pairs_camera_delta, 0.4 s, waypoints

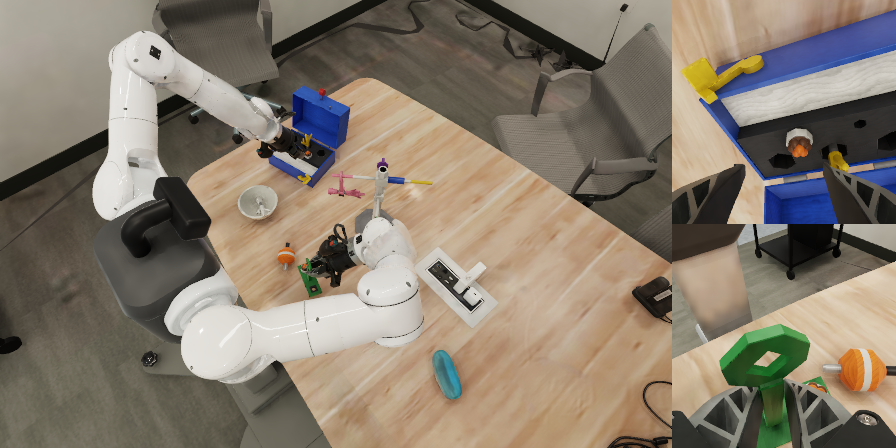R -71 131 1103, -79 37 49, -5 -83 55, 14. L -125 -245 1328, 40 19 90, -61 -68 41, 49. Camera 1146, 0 -51 -86

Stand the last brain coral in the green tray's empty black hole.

R: grip=-7 | L: position x=+0 y=-12 z=+9 rotation rx=-0.2 ry=-1.4 rz=-2.5 grip=+1
